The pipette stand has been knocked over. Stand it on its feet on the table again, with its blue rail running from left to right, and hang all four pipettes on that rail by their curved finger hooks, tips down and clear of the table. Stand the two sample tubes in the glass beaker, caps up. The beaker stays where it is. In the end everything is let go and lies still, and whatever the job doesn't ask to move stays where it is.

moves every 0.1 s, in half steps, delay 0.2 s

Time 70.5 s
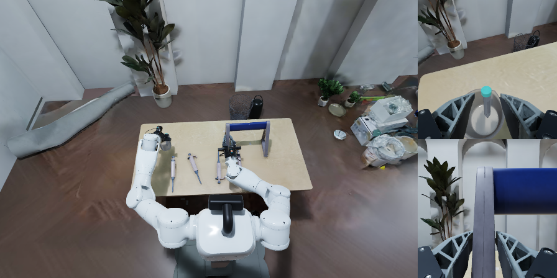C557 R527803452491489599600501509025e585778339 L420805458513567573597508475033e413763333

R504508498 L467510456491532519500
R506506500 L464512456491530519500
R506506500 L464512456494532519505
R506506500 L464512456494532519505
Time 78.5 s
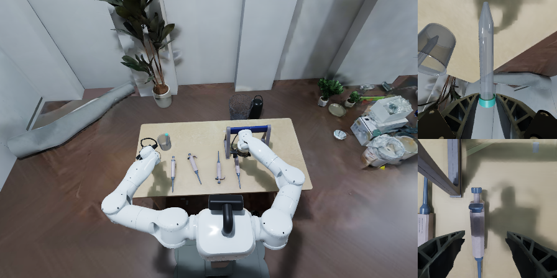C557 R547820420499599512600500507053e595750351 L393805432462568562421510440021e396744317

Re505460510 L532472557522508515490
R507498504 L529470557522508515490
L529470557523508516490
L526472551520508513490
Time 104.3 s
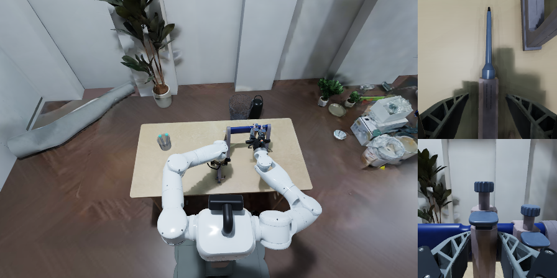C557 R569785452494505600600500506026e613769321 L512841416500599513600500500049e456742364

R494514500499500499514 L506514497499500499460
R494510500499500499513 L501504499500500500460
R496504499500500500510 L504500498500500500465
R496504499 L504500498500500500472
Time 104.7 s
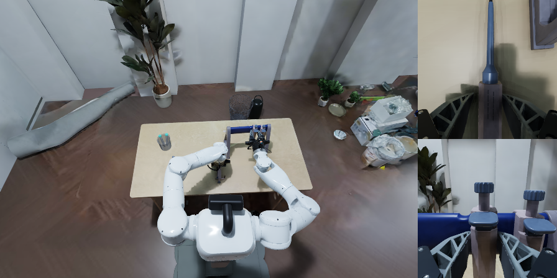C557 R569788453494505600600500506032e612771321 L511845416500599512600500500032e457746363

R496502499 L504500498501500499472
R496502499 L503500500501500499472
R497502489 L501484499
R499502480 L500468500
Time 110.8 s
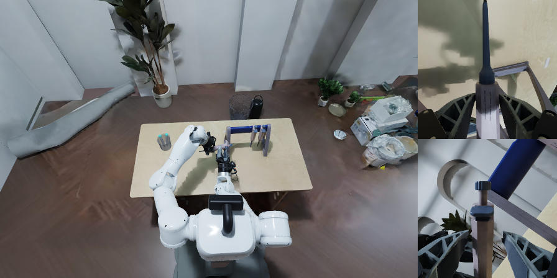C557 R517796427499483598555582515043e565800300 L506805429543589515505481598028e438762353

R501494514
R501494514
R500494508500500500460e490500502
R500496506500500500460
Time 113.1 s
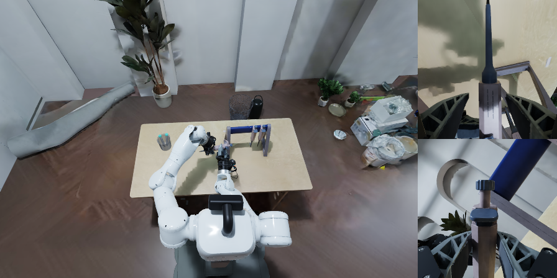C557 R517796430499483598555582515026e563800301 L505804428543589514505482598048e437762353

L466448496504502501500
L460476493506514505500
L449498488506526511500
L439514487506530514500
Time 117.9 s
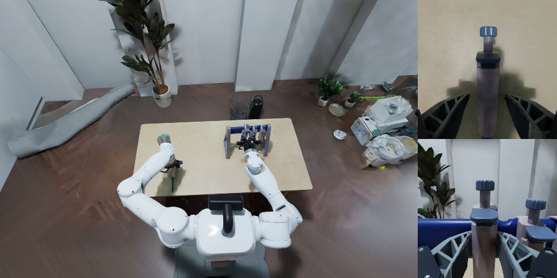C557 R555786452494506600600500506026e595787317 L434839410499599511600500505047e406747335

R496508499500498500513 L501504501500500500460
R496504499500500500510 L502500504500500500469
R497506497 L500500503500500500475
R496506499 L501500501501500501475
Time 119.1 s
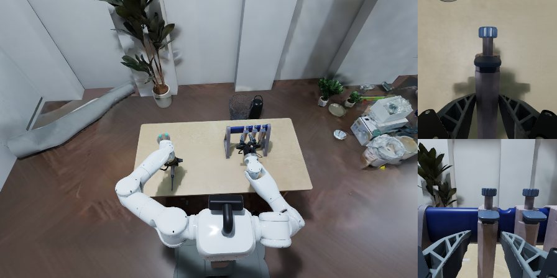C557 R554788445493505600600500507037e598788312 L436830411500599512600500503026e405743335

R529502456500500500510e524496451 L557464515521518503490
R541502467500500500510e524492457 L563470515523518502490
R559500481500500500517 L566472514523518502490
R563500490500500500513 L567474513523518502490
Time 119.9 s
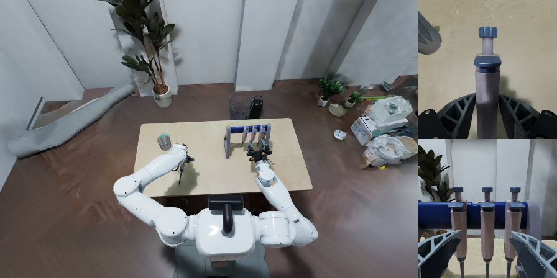C557 R570788434492505600600501508066e609782298 L457818416500592540598507482026e405740335

R568500495500502500505 L567474513523512502490
R569502493 L566476512521510503490
R555502494 L568480509521508503490
R542502496e505494486 L570478510521508501490
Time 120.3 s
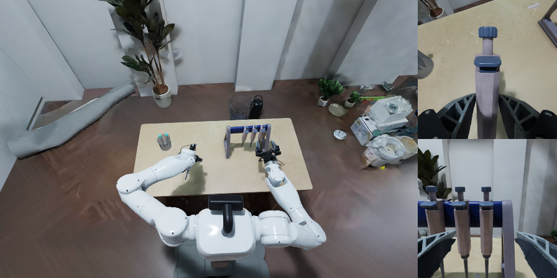C557 R584788433492505600600501508077e614777294 L469812420502584555596514476026e407741338

R521502498e498502490 L570478510523506499490
R511502500 L567478510523504499490
L570480507520504499490e533532523
L567478510521502498490e536534523
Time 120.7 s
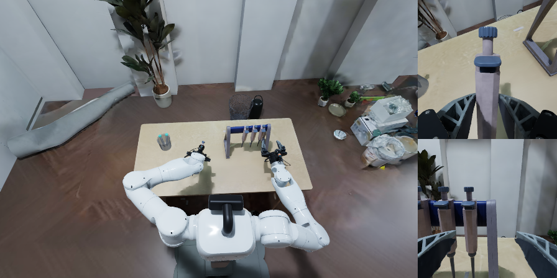C557 R591788432493505600600500507078e616776292 L482808423503573568595519475026e413744343

L570478510521500495490
L567478510523500496490
L567478510521498495490
L565482509521496495490
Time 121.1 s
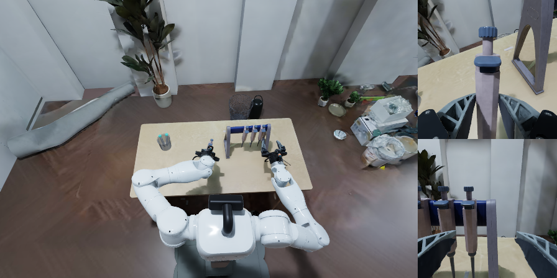C557 R591788432493505600600500507078e616776292 L496803426505561579595522477026e420750348

L567480510522496493490
L567480510521496492490
L566480512521494489490
L566478512521494489490e563540509
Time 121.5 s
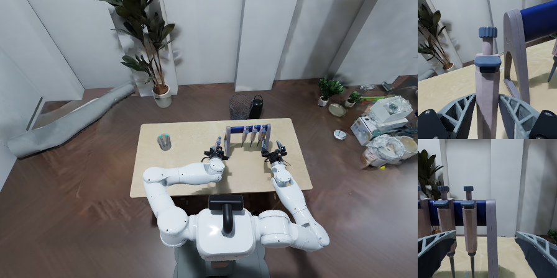C557 R591789432493505600600500507078e616776292 L509798428504547588596521484026e431754353

L565480509521492489490e567542505
L565482509519492488490
L564480510519494488490
L558480510519494488490
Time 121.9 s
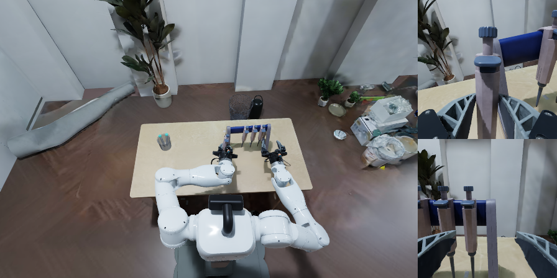C557 R591789432493505600600500507078e616776292 L522793431503532595598516492026e444761355

L538490506512496492490e544530491
L531492504510496493490e536532487
L527494506508494491490
L530492503510496493490
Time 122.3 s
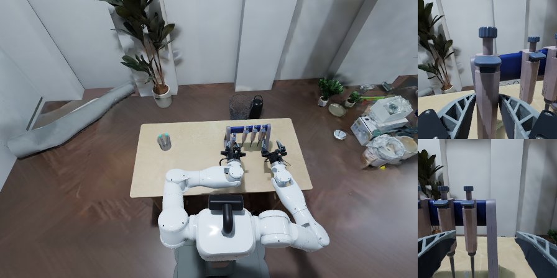C557 R591789432493505600600500507078e616776292 L532789433501520598599510497026e455765356

L524490503508498494490
L517494502506498497490e522522485
L509496503e512524484
L507502501501498496490
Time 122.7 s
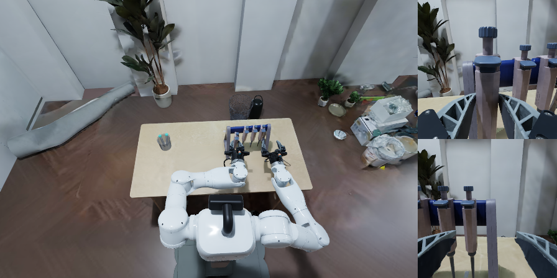C557 R591789432493505600600500507078e616776292 L537787434500513599600506499026e461768354

L510496501504496493490
L516492501505498491490
L514492502505498494490e521520484
L510494504504498496490e518524481
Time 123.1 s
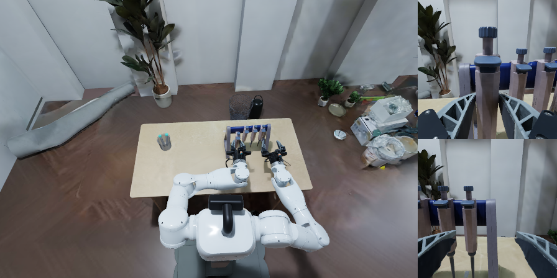C557 R591789432493505600600500507078e616776292 L540787435499511599600503501026e464771352

L504504498
hold
hold
hold
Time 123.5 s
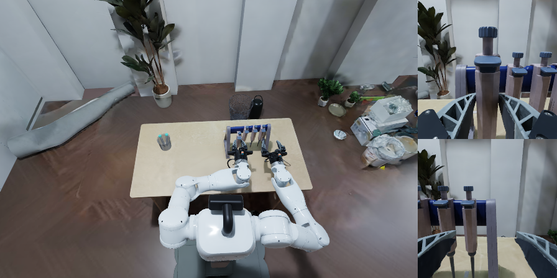C557 R591789432493505600600500507078e616776292 L541787435498509600600500502026e467774350

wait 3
L500500508
L499500518500498500490
L496502540500494500490
L495500555501492499490e531500496
L492500561501492499490e535500494
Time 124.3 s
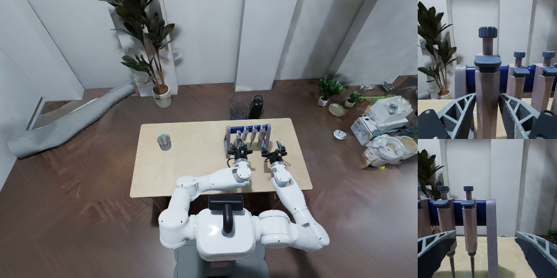C557 R591789432493505600600500507078e616776292 L541787437497509600600501503026e468774350

L491508560497492500490
L493520540
L497526521
L499528507
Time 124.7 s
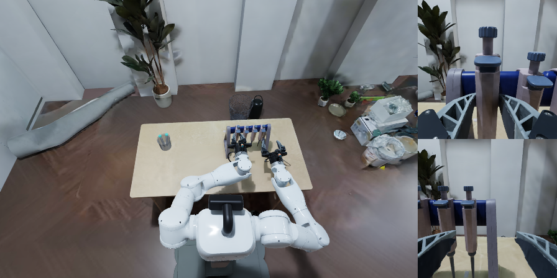C557 R591789432493505600600500507078e616776292 L540788449492509599600500508026e475773350

L500524503
L500514500500500500514
L500506500500500500512
L500502500501500499510
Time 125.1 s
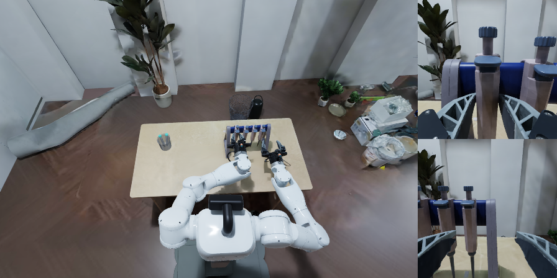C557 R591789432493505600600500507078e616776292 L540792451492509599600500508027e477773349

hold
hold
hold
L501502490
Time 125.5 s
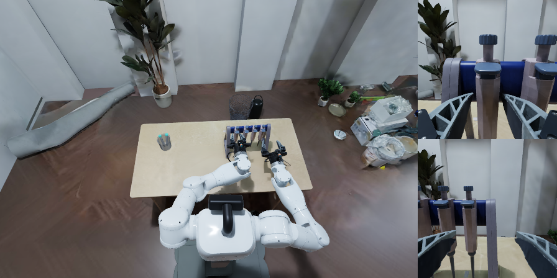C557 R591789432493505600600500507078e616776292 L539793451492509599600500508037e477773349

L502500480
L504500460
L503502443e485532475
L506504435499500501507e485540469
L502510439497500500507
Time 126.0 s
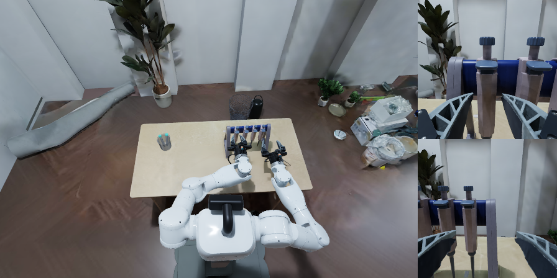C557 R591789432493505600600500507078e616776292 L540792445492508599600500508037e475775348

L501504460
L500502467500500500535
L499500466500500500535e496526472
L500502467500500500520e499530466
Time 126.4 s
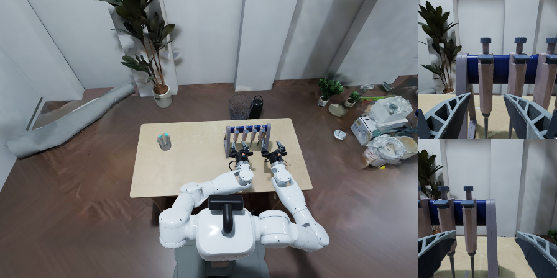C557 R591789432493505600600500507078e616776292 L541793435492509599600500508050e473781343

L496510475
L499504480
L500500489
L498500490e505518474
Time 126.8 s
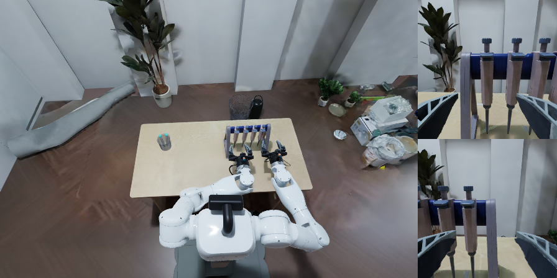C557 R591789432493505600600500507078e616776292 L542793429492508599600500508077e473785338

L497500489e504522469
L499508483
L501504484
L500500489
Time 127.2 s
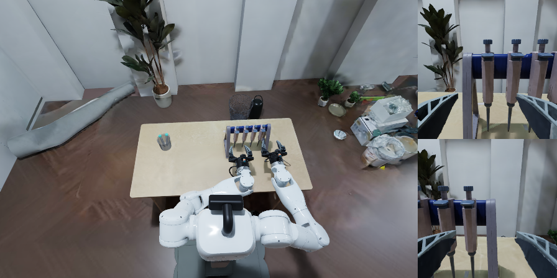C557 R591789432493505600600500507078e616776292 L541793427492508599600501508077e473787335

L500500494e505512480
Le505510483
L499506499
hold
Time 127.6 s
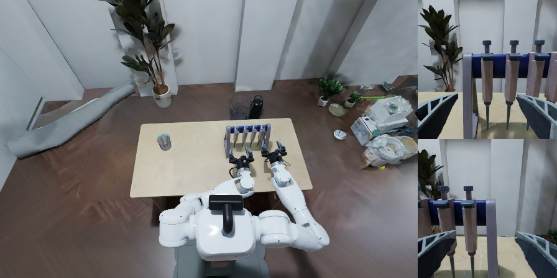C557 R591789432493505600600500507078e616776292 L542793425492508599600501508077e473789333

hold
hold
hold
hold
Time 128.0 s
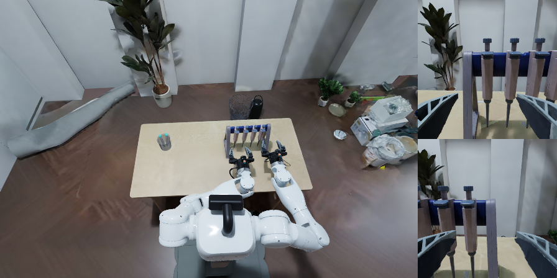C557 R591789432493505600600500507078e616776292 L542793425492508599600501508077e474789332

hold
hold
hold
hold
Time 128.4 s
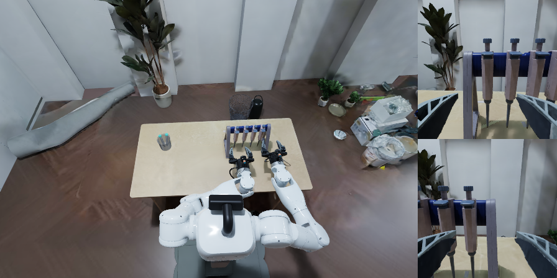C557 R591789432493505600600500507078e616776292 L542793425492508599600501508077e474789332

hold
hold
hold
hold
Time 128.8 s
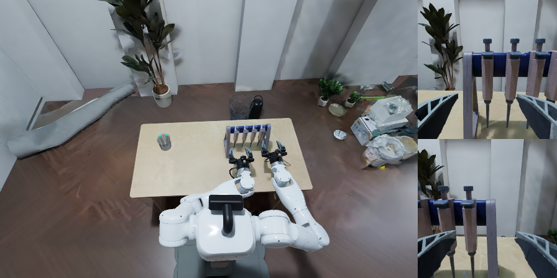C557 R591789432493505600600500507078e616776292 L542793425492508599600501508077e474789332

hold
hold
hold
hold
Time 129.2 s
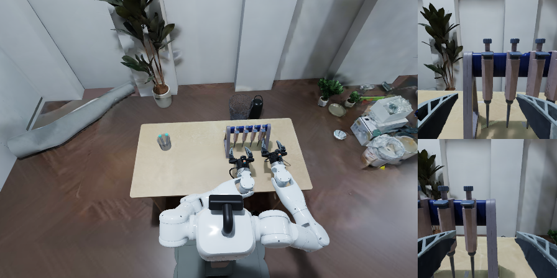C557 R591789432493505600600500507078e616776292 L542793425492508599600501508077e474789332

done
